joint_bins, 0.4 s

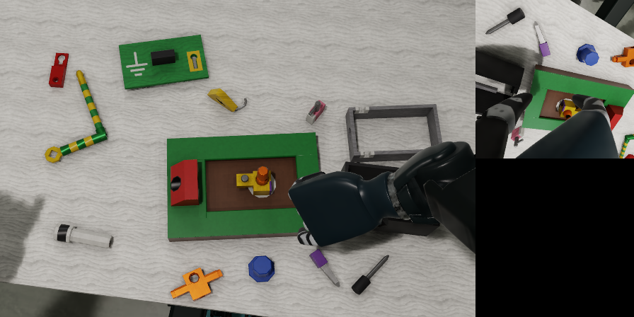R joints -116 -37 138 7 -49 -26 -51, 411 -86 158, 9 16 -98, -45 89 11, 47, tips -5 58 202, 1 119 199, -12 80 139, -35 88 135, -57 99 133. L joints -67 109 -78 -34 1 0 3, 345 359 225, 16 -29 -94, 96 -16 21, 49, tips -17 71 179, -7 172 173, 5 111 123, 28 117 119, 51 127 115. Camera 196 -3 1006, 33 5 -94, 14 -99 0

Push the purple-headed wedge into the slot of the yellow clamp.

120 157 147 142 91 128 95 143 128 128 128 128 128 128 128 128 128 128 128 128 128 128 128 128 128 128 128 128 128 128 141 128 128 128 128 128 128 128 128 128 128 128 128 128 128 128
